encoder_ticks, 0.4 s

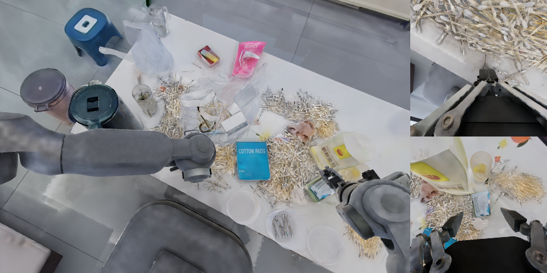R joints -50 49 -10 93 103 -15 68, 420 -303 113, 28 -19 -94, -56 -83 0, 88. L joints 37 -63 44 -81 -126 0 -67, 265 90 8, -9 -2 -100, 58 -81 -4, 0. Camera 213 32 753, 27 14 -95, 45 -89 0
1476,2602,1934,3104,3217,1879,2823,88,2468,1327,2549,1132,611,2048,1280,0

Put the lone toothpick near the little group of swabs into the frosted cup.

1476,2602,1934,3104,3217,1879,2823,88,2455,1346,2544,1040,603,2025,1209,0
